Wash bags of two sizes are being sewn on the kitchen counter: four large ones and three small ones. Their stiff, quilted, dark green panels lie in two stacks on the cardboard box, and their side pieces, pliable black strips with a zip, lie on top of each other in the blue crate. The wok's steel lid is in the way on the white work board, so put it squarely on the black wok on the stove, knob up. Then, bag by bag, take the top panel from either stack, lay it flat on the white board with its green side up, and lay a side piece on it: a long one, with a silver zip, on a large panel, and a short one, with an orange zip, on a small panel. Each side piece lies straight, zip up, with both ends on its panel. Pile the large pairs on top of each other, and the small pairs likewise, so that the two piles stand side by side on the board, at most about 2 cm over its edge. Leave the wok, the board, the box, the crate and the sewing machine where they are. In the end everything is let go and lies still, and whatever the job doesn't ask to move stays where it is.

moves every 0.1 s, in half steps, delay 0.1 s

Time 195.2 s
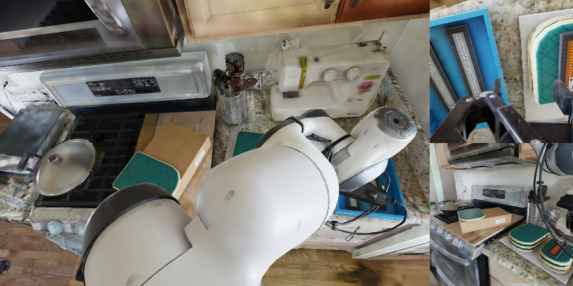C555 R565674328500599514407495536063e477558256

R639610493488472493500
R611578494493480493500
R593546497496486493500
R572510496498490494500
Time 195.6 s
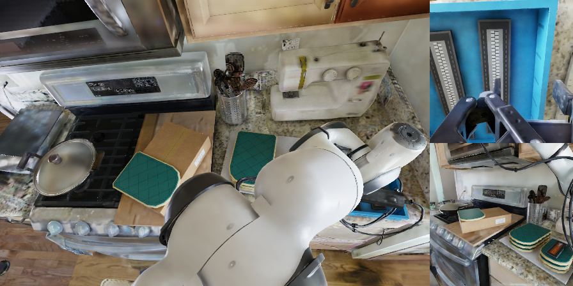C555 R580694328499600509403497523063e490573264

R554484496498494494500
R543472493500498493500
R536472489500500493500
R532474486
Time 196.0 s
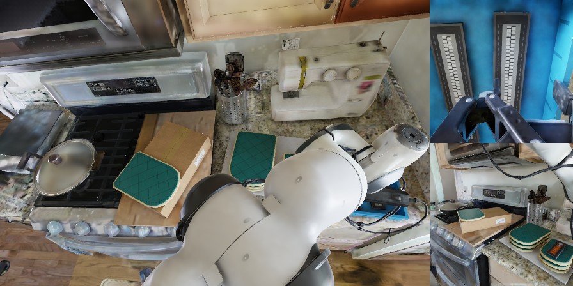C555 R583697329499600509402497519063e494578266

R532474486
R529476486
R520482487
R510488489
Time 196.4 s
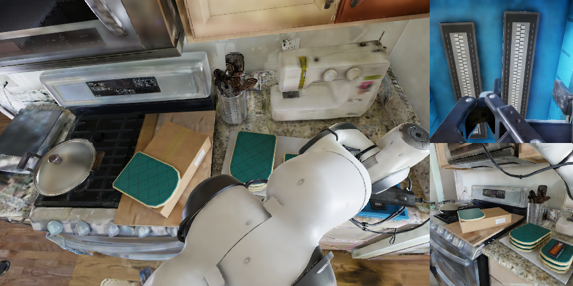C555 R587695328501600510402499520063e494578266

R499494496
R494496499
R493498500
R493498500
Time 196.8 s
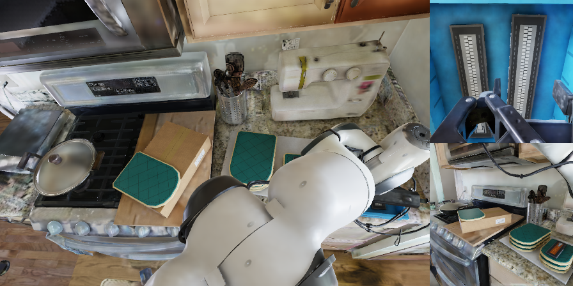C555 R588694327502600509402500519063e494578265

R493500500
R493500500
R493500500
R493500500
R494500499
R496500498
hold
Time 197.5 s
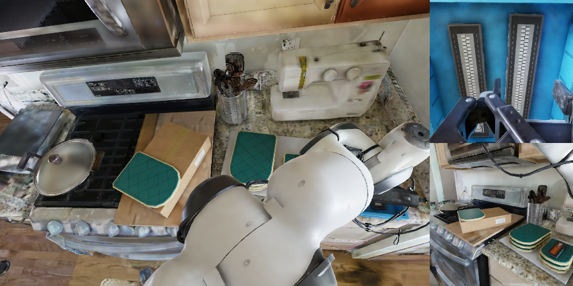C555 R587694327502600509402500519063e494577265

hold
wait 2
R504516514
R509530528
R511552543500504500500
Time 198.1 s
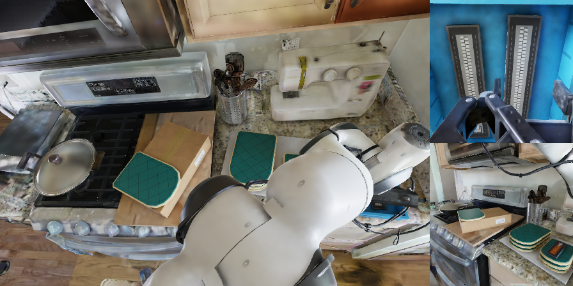C555 R587694327502600509402500519063e494577265

R518570553
R522572548500504500495
R525568539502502499495
R526548526
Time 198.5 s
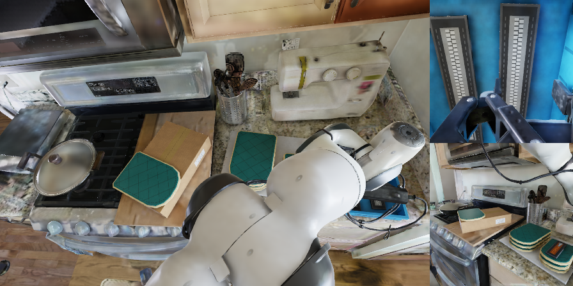C555 R585701331500600507402499520060e495582268

R528528520
R526516519505502497500
R525510520505502497500
R523510516505502497500
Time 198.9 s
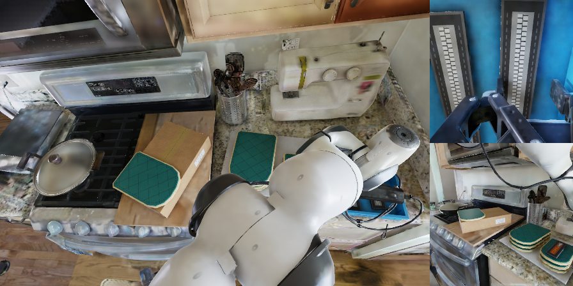C555 R586704332500600507402499520058e496585270

R521512515
R519512514
R515512509
R510506505
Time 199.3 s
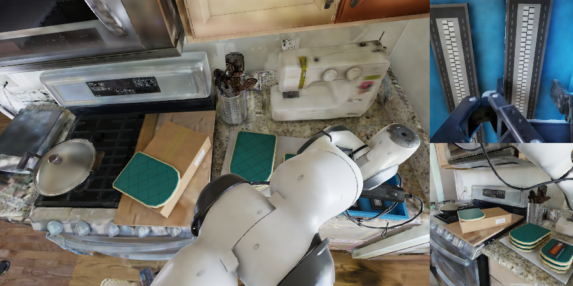C555 R588705334501600508402500520058e497586270

R506502501
hold
R499496498
R496496498
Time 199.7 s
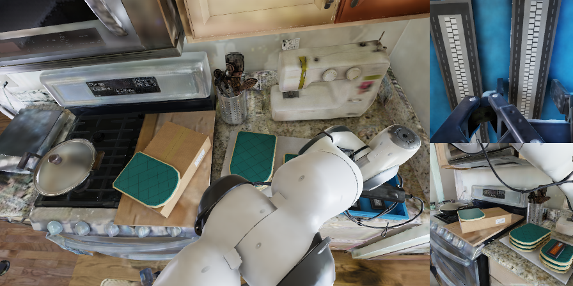C555 R589706334502600509402500521058e498588270

R496496498
R496496498
R496498498
R496498498
R496498498
R496498498
R496498498500500500464
R496498498500500500464
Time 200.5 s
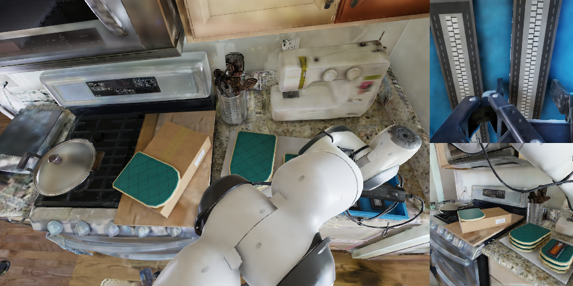C555 R589706335502600509402500521056e498588270

R496498498500500500467
R496498498498500501477
R496498498498500501481
R496498498498500501481
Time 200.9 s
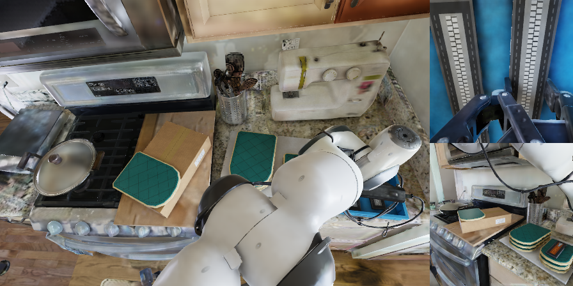C555 R589706334502600509402500521042e498588270

R496498498498500501481
R496498498
R495498496
R495498496
R496500498
R497482499
R497466499
R498428501
R498398501
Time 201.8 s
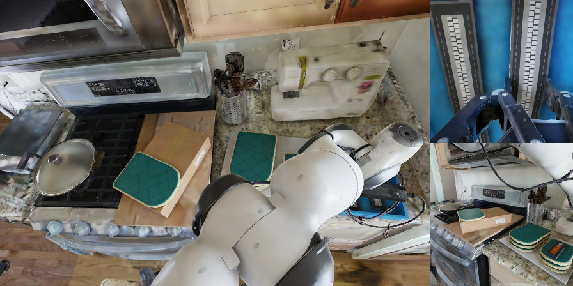C555 R589703334501600508402500520041e497586270

R497362499
R497338499
R464344507
R432360513502504499490e440410463
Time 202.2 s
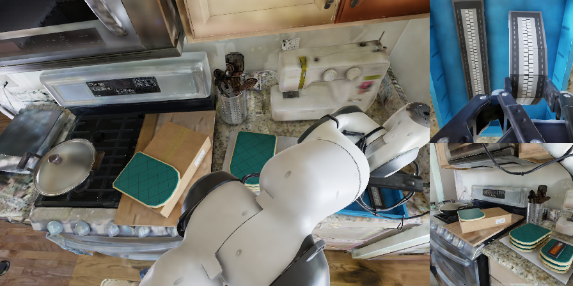C555 R589683334501600508402500519041e492578268

R382414524e425408465
R347460528497506499490
R323494529497506499490
R318506533498508497490
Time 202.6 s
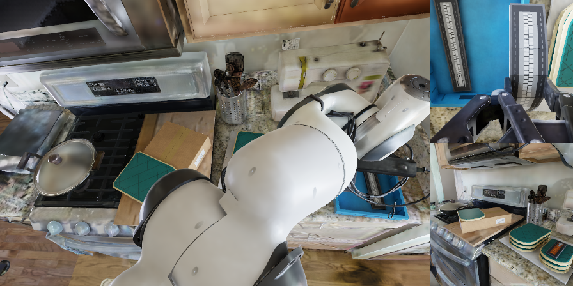C555 R573668339499600510402497520041e482566264

R320506531498508494490
R325502528500508493490
R328496529500506493490
R329494528500506493490
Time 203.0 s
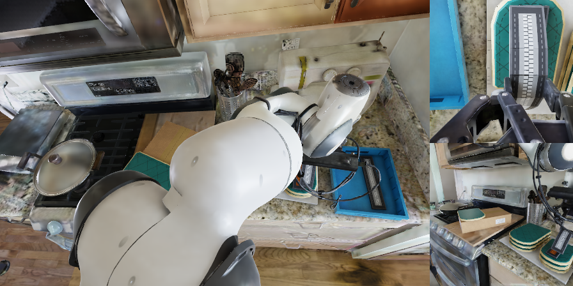C555 R545670345498600508403496522041e470557261

R333494530502506492490
R335496533502506492490
R353504531502506492490
R369512530503506491490
